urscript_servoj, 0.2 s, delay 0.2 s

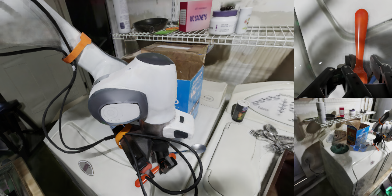R joints -17 9 -23 -134 5 142 -22, 396 -327 23, 0 0 -100, 34 94 0, 34. Camera 189 -485 453, 63 55 -55, 62 -78 -8
servoj([-0.2952, 0.1541, -0.3930, -2.3306, 0.0893, 2.4730, -0.3927])
rq_move(150)

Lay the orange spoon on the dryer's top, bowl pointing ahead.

servoj([-0.2962, 0.1891, -0.3854, -2.3376, 0.1138, 2.5124, -0.4073])
rq_move(151)
